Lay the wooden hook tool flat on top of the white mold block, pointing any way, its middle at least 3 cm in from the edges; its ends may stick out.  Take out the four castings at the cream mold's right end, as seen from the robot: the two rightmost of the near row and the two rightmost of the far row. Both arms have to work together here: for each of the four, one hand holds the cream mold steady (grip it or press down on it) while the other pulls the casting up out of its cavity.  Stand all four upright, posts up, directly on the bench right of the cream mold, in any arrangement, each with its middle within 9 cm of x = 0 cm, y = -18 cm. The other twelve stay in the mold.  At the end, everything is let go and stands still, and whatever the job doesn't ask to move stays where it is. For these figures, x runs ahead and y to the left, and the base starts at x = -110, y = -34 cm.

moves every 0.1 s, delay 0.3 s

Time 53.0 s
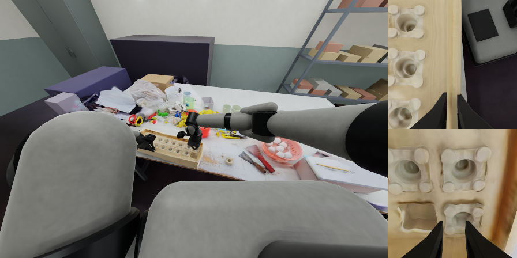C546 R500651353502600501529498596021e552557312 L436651348554582482471499404009e418567282

R498500501
R498500501
hold
hold
hold
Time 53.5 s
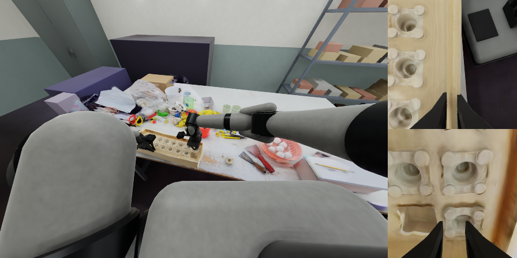C546 R500651353502600501529498596021e552557312 L436651348554582482471499404009e418567282

R500503498
R499506496
R500507496
R500506498
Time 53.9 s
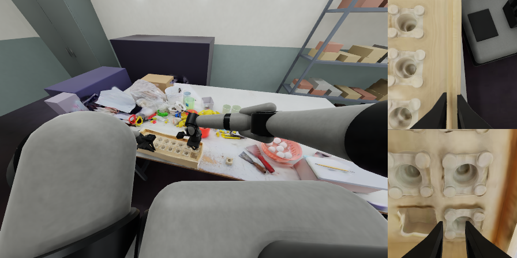C546 R499652353501600501529499596021e552558312 L436651348554582482471499404009e418567282

R500505501
R500505501
R500505501
R500505501
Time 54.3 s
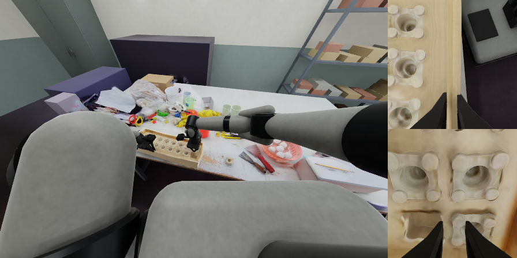C546 R499654351501600500529499596021e551559311 L436651348554582482471499404009e418567282

R501505500500500500493
R500505500500500500493
R501504499500500500489
R501503498500500500494
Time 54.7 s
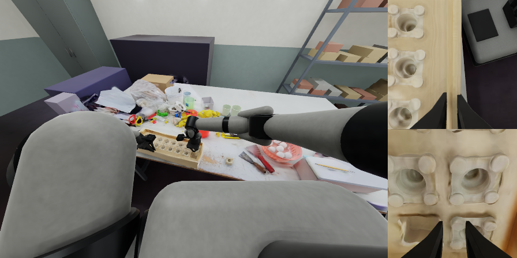C546 R499655352502600501529499596020e551559311 L436651348554582482471499404009e418567282

R501501497500500500490
R501501497499500501490
R502501498500500500491
R502501498
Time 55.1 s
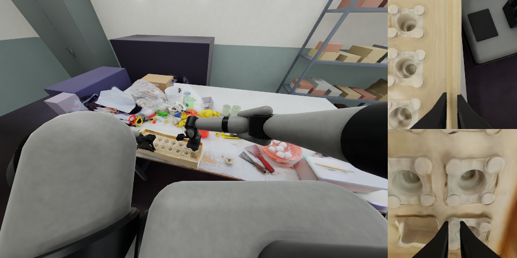C546 R499655352502600501529498596010e550559311 L436651348554582482471499404009e418567282

R502501498
R502501498
R502501498
R502501498
R501501498
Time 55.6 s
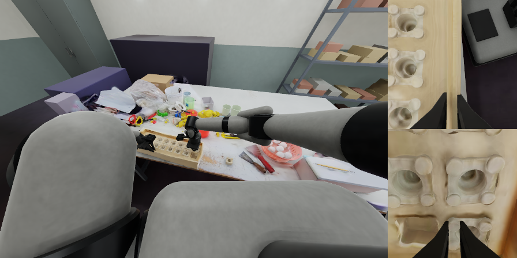C546 R499655352502600502528498596010e551559311 L436651348554582482471499404009e418567282

R501501498
R501501498
R501501499
hold
R501493499
R500485499
R500476500
R499470499
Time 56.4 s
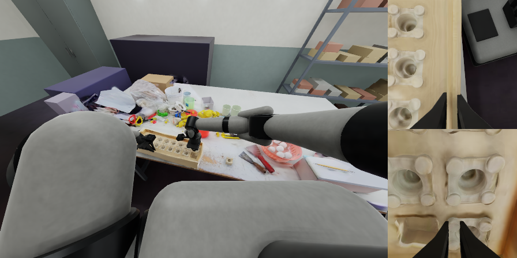C546 R499655352501600502528498596010e552559311 L436651348554582482471499404009e418567282

R499462499
R499457501
R505462505
R513466512
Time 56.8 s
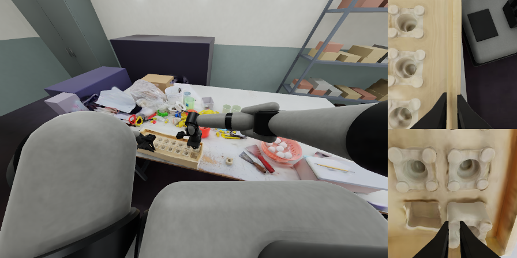C546 R500647350502600500529499596010e555555312 L436651348555582482471499404009e418567282

R529480508
R539489506e528476496
R553494507e536474491
R561494510
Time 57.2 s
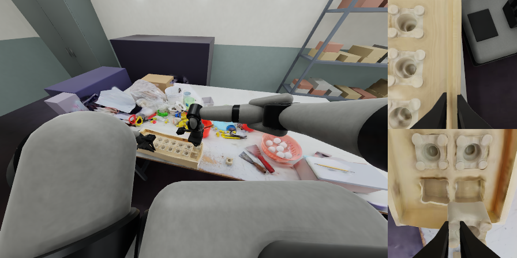C546 R504637349501600499528501596010e562549312 L436651348554582482471499404009e418567282

R564493511
R566493510
R563495508
R559495510
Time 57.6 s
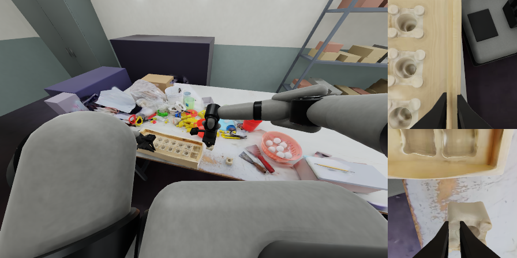C546 R526638349501600498529502596010e576541308 L436651348555582482471499404009e418567282

R545502510
R534509509
R518523508
R510533507e501526502
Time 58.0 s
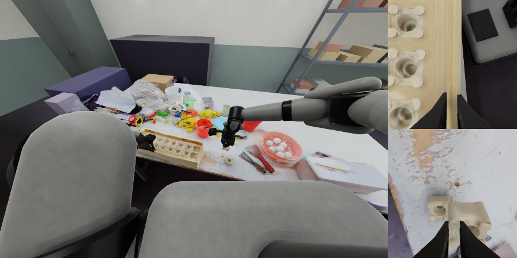C546 R550640349502600498530501596010e587537301 L436651348555582482471499404009e418567282

R504541504e497533504
R495540505
R493526509
R493515510
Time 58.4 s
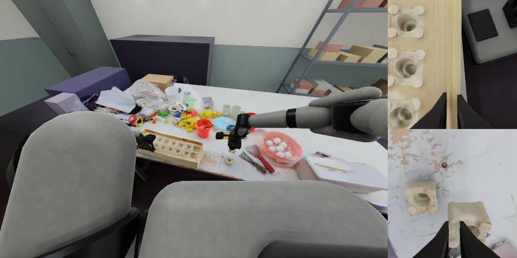C546 R557653349503600498530501596010e589542300 L436651348555582482471499404009e418567282

R494506511
R495502514503499500491
R496500510502499500514
R496499508502499500513
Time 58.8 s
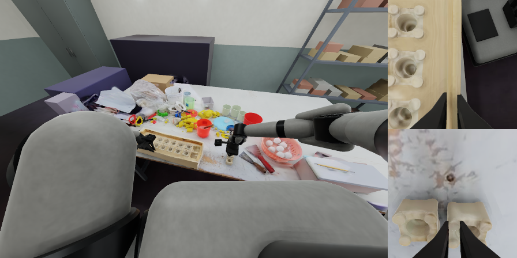C546 R556663349502600498529501596010e587551301 L436651348555582482471499404009e418567282

R496498505502499501511
R497498505
R497498505
R496498506
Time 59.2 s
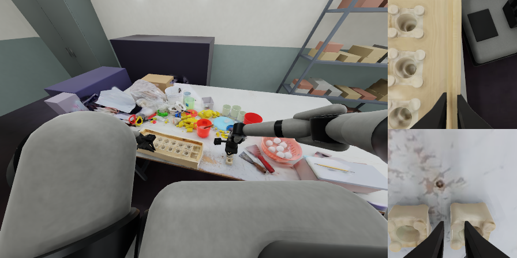C546 R556663350502600499530500596020e587551302 L436651348555582482471499404009e418567282

R496498505
R496498505
R496498505
R496498505
R496498505
R496498505
R496498506
R497498506
R496498505
R496498505
R496498505
R496498505
R496498505
R496498505
R496490505
R496482505
R498465506
R499452510
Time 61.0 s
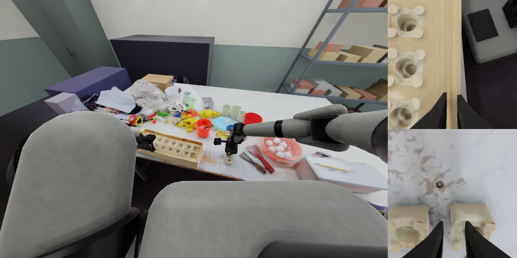C546 R555663349501600499529501596021e588549301 L436651348555582482471499404009e418567282

R494449514503500499500
R489456511
R474468507
R464477505
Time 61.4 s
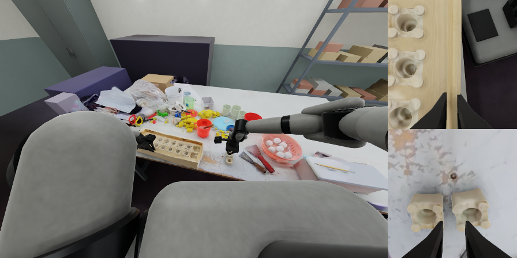C546 R555651349501600498529501596021e589544300 L436651348555582482471499404009e418567282

R446484506503499500500
R430488504503498501500
R421491502503497502500e464527520
R421496497e459531518
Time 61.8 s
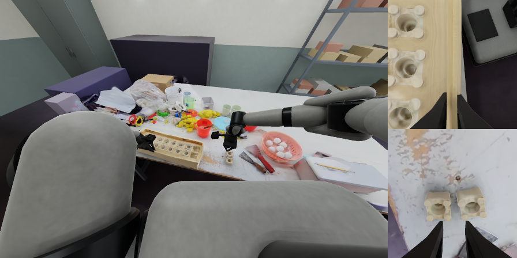C546 R545644348503600498531501595021e585543303 L436651348555582482471499404009e418567282

R422497496
R422494499
R423493498
R425493497
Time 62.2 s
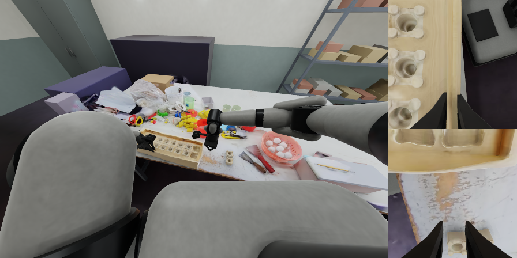C546 R513643346503600500529500596021e568553309 L436651348555582482471499404009e418567282

R437495499
R448497501503499501500e452496500
R468503503e466493499
R481508504
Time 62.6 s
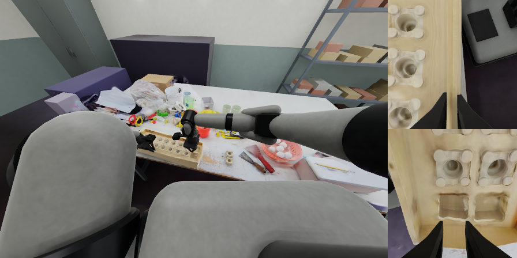C546 R488643343501600499528501596021e550559311 L436651348555582482471499404009e418567282

R490510506
R495512507
R494512502
R495508504
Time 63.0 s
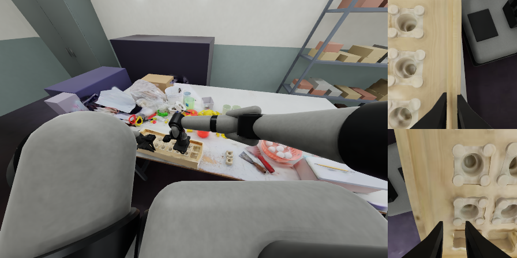C546 R483648344502600501529499596021e541560311 L436651348555582482471499404009e418567282

R494500505
R495496505e494493501
R495494506
R496494506
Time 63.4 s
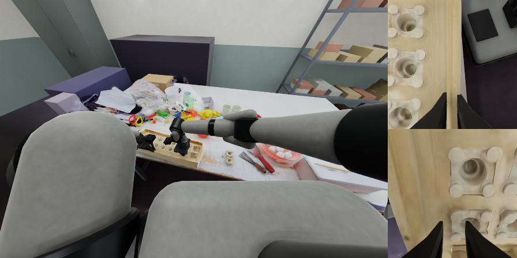C546 R483653343502600500529499596021e539561310 L436651348555582482471499404009e418567282

R496494507
R496494506
R497494505
R498496503
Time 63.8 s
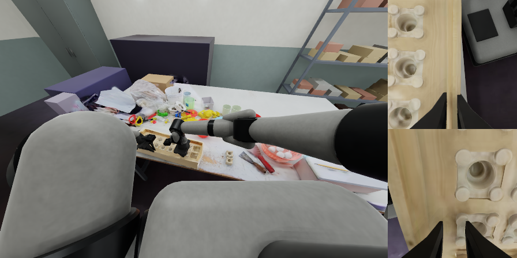C546 R482654342502600499529500596021e539561310 L436651348554582482471499404009e418567282

R498497502
R498499500
R499499500
hold
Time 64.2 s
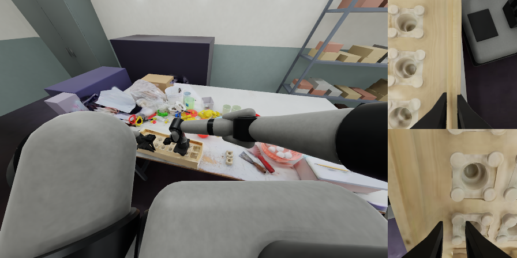C546 R482653343502600501528499596021e538560310 L436651348554582482471499404009e418567282

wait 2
R502502502
R503504503
R503506503
R501506501
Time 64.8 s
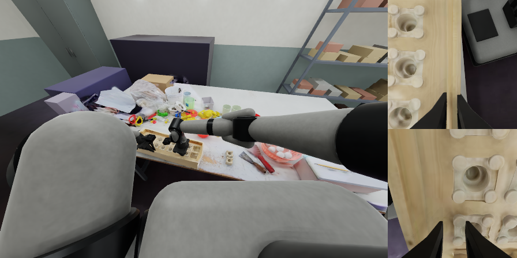C546 R481653343501600501528499596021e538560310 L436651348554582482471499404009e418567282

R499506499
R499506498
R500505498500500500493
R501504498499500500493
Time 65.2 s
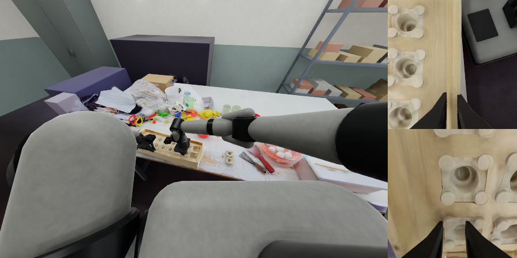C546 R482654346501600502529498596021e537560310 L436651348554582482471499404009e418567282

R501501499499500500490
R502500501500500499494
R502501501500500499487
R503501501501500499490
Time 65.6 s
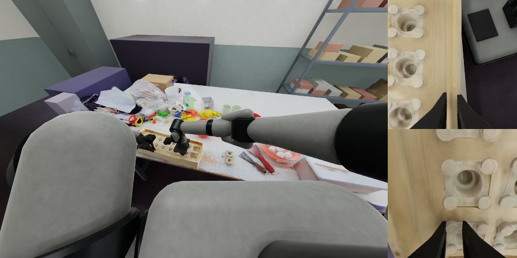C546 R481655345501600501529499596014e537561310 L436651348554582482471499404009e418567282

R502500502501500499491
R501499502501500500491
R501499502
R502500501
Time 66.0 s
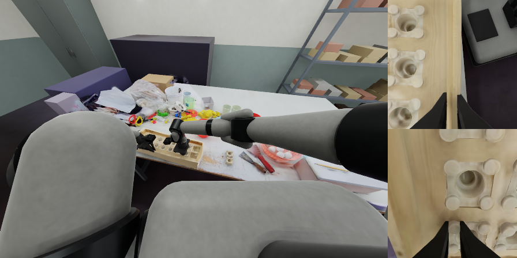C546 R481655345501600500529499596010e536560310 L436651348554582482471499404009e418567282

R502500502
R502500502e498496500
R502500502e498495500
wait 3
R500493500
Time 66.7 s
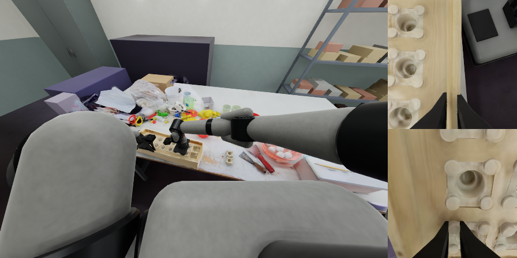C546 R481655345501600501528499596010e536560310 L436651348554582482471499404009e418567282

R500485500
R502477500
R502473500
R502466501
R503461500
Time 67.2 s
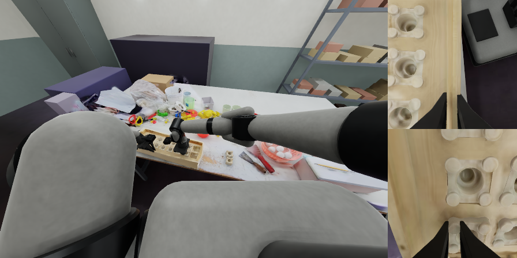C546 R481651345501600501528499596010e538558310 L436651348554582482471499404009e418567282

R508466499
R515475498e516479504
R531488497e526482503
R540494499
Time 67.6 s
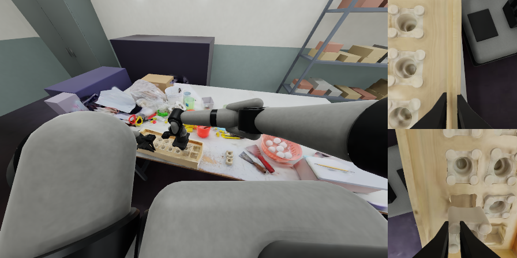C546 R481638345500600502528498596010e543552312 L436651348554582482471499404009e418567282

R553500496
R562503494
R568503494
R568501495
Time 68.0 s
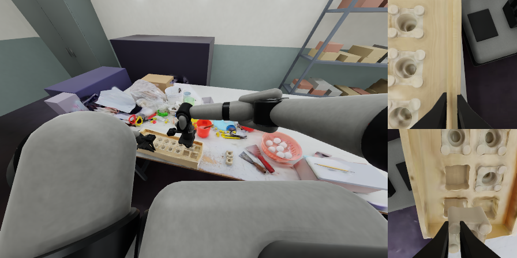C546 R495635344500600502528498596010e556546312 L436651348554582482471499404009e418567282

R563502495
R558503496
R545511495
R534517495
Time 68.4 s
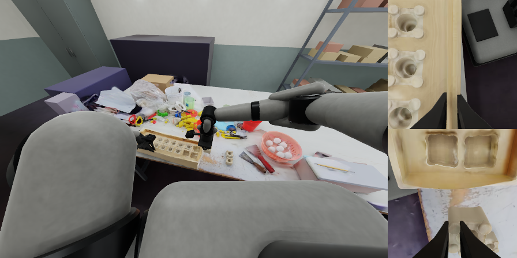C546 R520637342501600502528498596010e574541308 L436651348554582482471499404009e418567282

R519529495
R510538496
R505546494
R497545492
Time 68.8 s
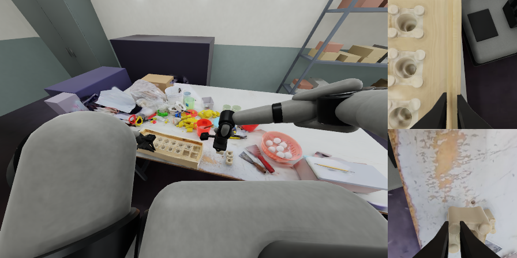C546 R534642343501600504528496596010e582540304 L436651348554582482471499404009e418567282

R493532494
R494521494
R496513495e498513499
R496509497e499511499
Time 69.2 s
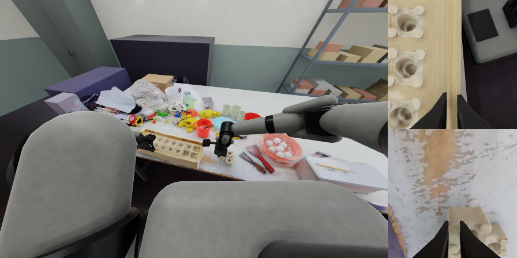C546 R537659342502600503529497596010e581548305 L436651348554582482471499404009e418567282

R497506495498500500514
R500502496498500500513
R499500497498500500511
R498500497
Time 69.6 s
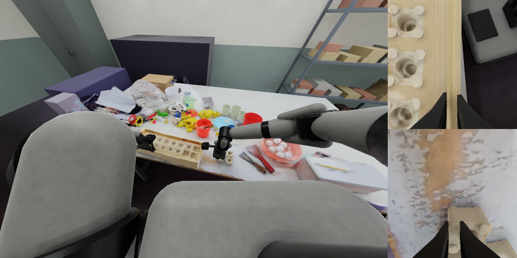C546 R536663342501600503528497596011e580553305 L436651348554582482471499404009e418567282

R498500497
R498500497
R499499498
hold
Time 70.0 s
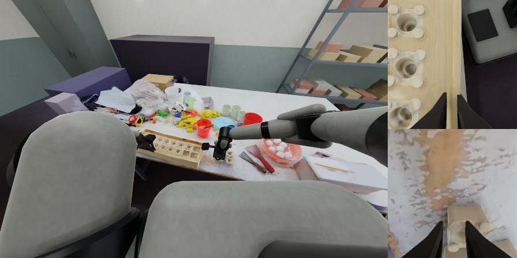C546 R536663341501600502528498596021e580553305 L436651348554582482471499404009e418567282

hold
hold
hold
R499491499
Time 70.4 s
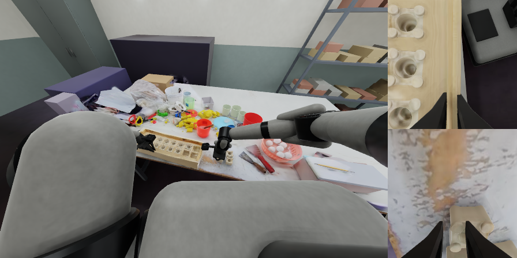C546 R536663341501600501528498596021e580552305 L436651348554582482471499404009e418567282

R499482499
R498467499
R503455504
R497456508
R490463509
R475476509
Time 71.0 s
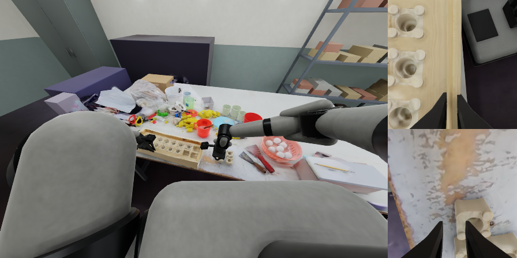C546 R535653339501600500528500596021e581548305 L436651348554582482471499404009e418567282

R461485511
R441492516
R434497519e449521517
R427500518e439521515
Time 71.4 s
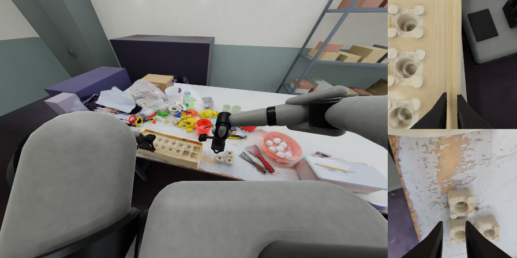C546 R527642344502600501529499596021e576543307 L436651348554582482471499404009e418567282

R426501514
R437501514
R445501512
R464509507
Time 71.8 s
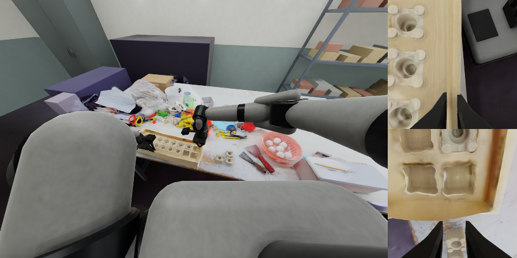C546 R502641353502600501529498596021e556548312 L436651348554582482471499404009e418567282

R477514503
R490519500
R498521500
R500519499
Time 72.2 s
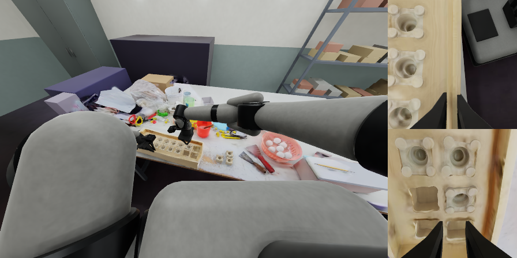C546 R486643356502600501528498596021e538551312 L436651348554582482471499404009e418567282

R499515498
R497508499
R498503500
hold
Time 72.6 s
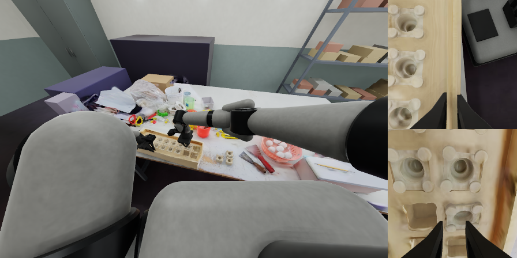C546 R486650357502600501529498596021e535554311 L436651348554582482471499404009e418567282

hold
hold
hold
R501504499
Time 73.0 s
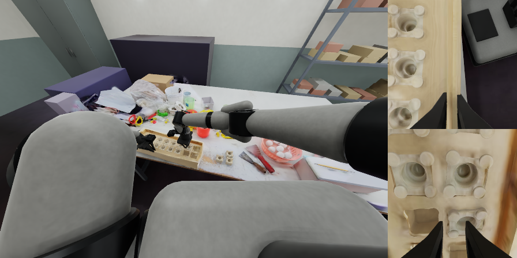C546 R485651356501600501529499596021e534555310 L436651348554582482471499404009e418567282

R501507498
R502509498
R502508499
R500506499
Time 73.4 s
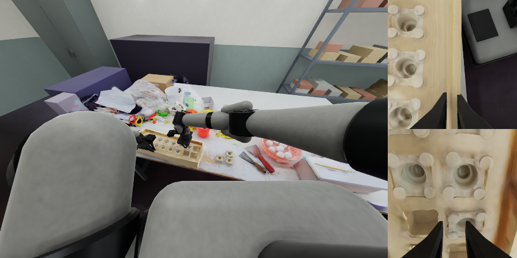C546 R485652356501600501528499596021e534555310 L436651348554582482471499404009e418567282

R499506500
R499506501
R500506500
R500505499500500500493
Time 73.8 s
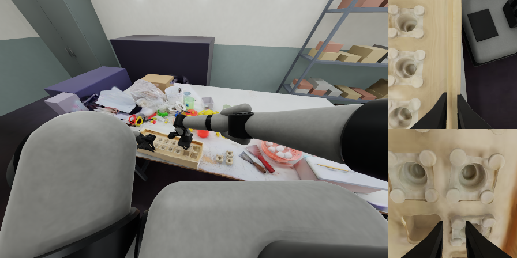C546 R486655356501600501529499596021e533557310 L436651348554582482471499404009e418567282

R500505499500500500492
R501504499500500500489
R502503499500501500494
R503501498500501500490
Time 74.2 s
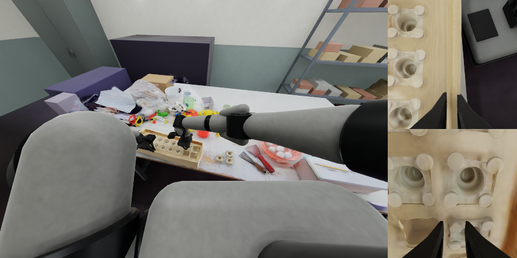C546 R485655356502600501528498596015e532557309 L436651348554582482471499404009e418567282

R502501498500500500490
R503501498499500500491
R503501499
R503501499
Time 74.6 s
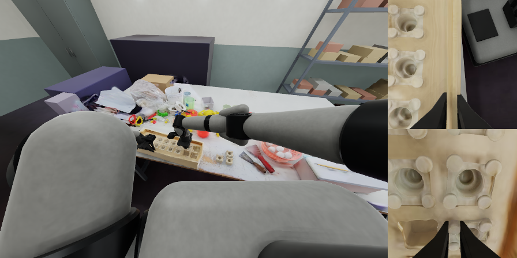C546 R485655356501600502528498596010e532557309 L436651348554582482471499404009e418567282

R502501498
R502501498
R502501499
R503501499
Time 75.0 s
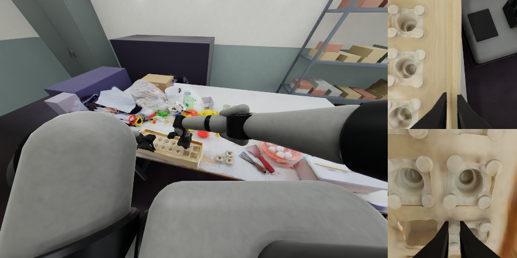C546 R485655356502600502528498596010e532557310 L436651348554582482471499404009e418567282

R502500499
R501500499
R502501499
hold
R501493499
R501485500
R501476500
R500472498
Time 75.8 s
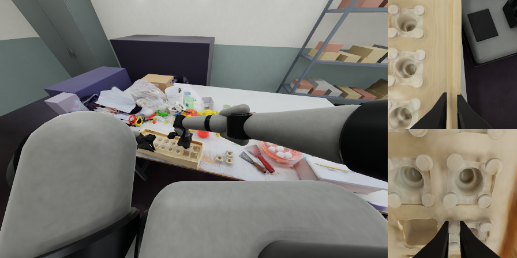C546 R486655356501600502528498596010e533556310 L436651348554582482471499404009e418567282

R500465498
R500459500
R505464504
R512469509504500500491
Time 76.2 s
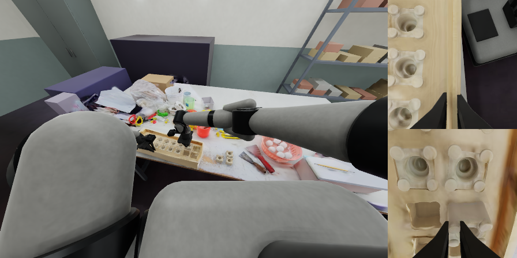C546 R487646354502600499528500596010e538552311 L436651348555582482471499404009e418567282

R528483507503501499491
R538490507
R552495509503501499491
R560497509503500499491
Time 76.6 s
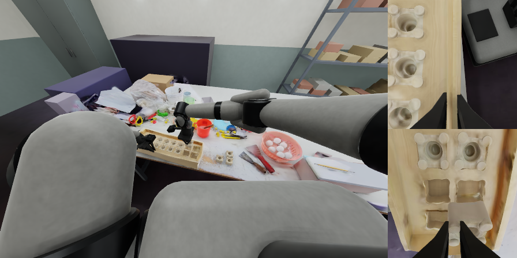C546 R490637353501600498528502596010e547547313 L436651348555582482471499404009e418567282

R565498508
R565497508
R560497508
R556499508
